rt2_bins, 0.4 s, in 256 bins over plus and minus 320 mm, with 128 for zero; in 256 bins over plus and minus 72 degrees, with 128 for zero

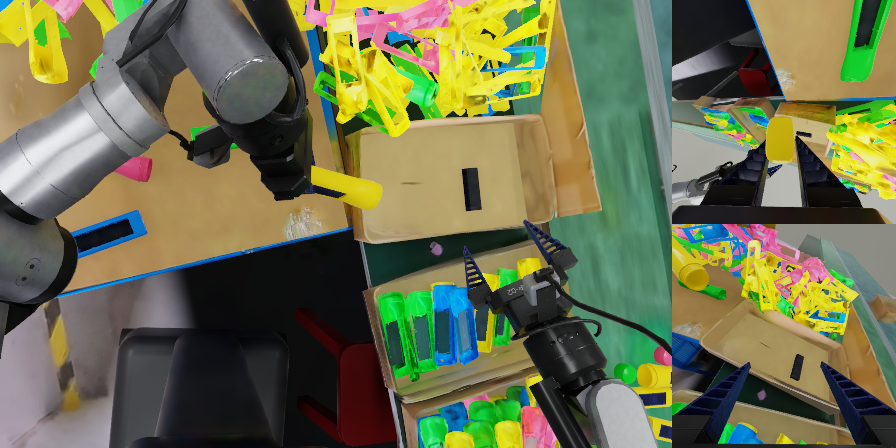R 321 -432 163, 82 29 -50, 47 -84 28, 103. L 382 -110 197, -26 -44 -86, 96 -2 -29, 36. Camera 297 27 853, 4 -26 -96, 7 -96 27

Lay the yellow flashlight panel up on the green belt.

0 128 160 119 103 103 154 0 128 128 128 128 128 128 207
